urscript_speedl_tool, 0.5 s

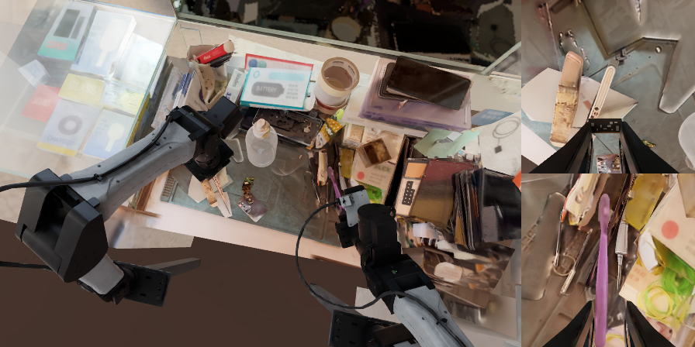R 221 710 83, -2 81 59, 94 -19 28, 26. L -120 708 193, -1 100 -2, 72 2 69, 24. Camera 776, 0 97 25, 100 0 0

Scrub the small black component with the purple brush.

speedl(in_tool([-0.021, -0.011, 0.040, -0.01, 0.00, 0.01]), a=5) # right
rq_move(190) # right
speedl(in_tool([-0.002, -0.001, -0.001, 0.01, 0.00, 0.00]), a=5) # left
rq_move(208) # left
